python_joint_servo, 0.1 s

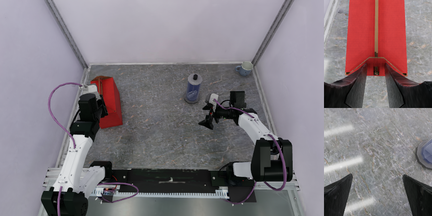R joints 0 78 43 -21 -58 -51, 283 -171 126, 28 86 -43, 95 -32 -1, 86. L joints -1 51 45 -26 -12 -8, 292 330 203, 83 20 -52, 23 -97 0, 28. Camera -153 -5 970, 50 4 -87, 2 -100 -4
right.servo_j([0.000, 1.353, 0.749, -0.372, -1.019, -0.893])
right.gripper.move(0.086)
left.servo_j([-0.017, 0.890, 0.791, -0.456, -0.215, -0.136])
left.gripper.move(0.028)

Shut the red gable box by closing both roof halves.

left.servo_j([-0.004, 0.899, 0.790, -0.440, -0.195, -0.113])
